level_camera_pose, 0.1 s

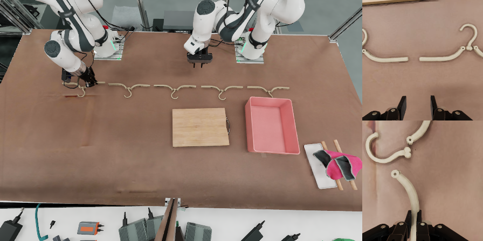R -551 884 556, -2 99 15, -6 -15 99, 11. L 104 781 610, 0 100 0, -100 0 5, 41. Camera 932, 0 95 32, 100 0 0
R362721389498599515494485599011 L526695403500600500400500505041

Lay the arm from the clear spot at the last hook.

R360723391500599516498484599000 L526695403500600500400500505042
